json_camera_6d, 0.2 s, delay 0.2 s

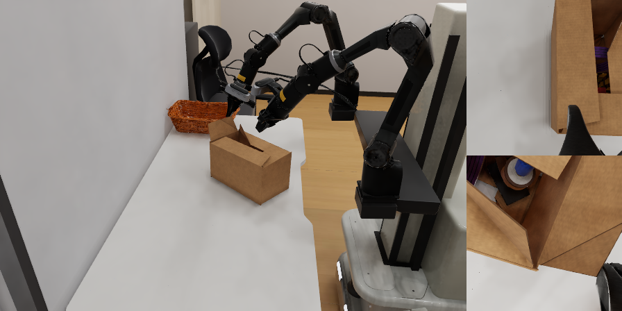R -14 -150 1398, -40 86 32, -87 -47 14, 0. L 91 -91 1142, -45 49 75, 67 -36 64, 39. Camera 758, 0 -87 -49
{"right": {"position": [-0.014, -0.150, 1.398], "rotation": [-0.268, 0.222, -0.937, -0.874, -0.465, 0.140], "gripper": 0.000}, "left": {"position": [0.091, -0.091, 1.142], "rotation": [-0.587, -0.791, 0.172, 0.675, -0.361, 0.644], "gripper": 0.039}}

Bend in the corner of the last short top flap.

{"right": {"position": [-0.002, -0.135, 1.375], "rotation": [-0.282, 0.223, -0.933, -0.877, -0.455, 0.156], "gripper": 0.000}, "left": {"position": [0.103, -0.119, 1.110], "rotation": [-0.541, -0.838, 0.074, 0.659, -0.368, 0.655], "gripper": 0.040}}
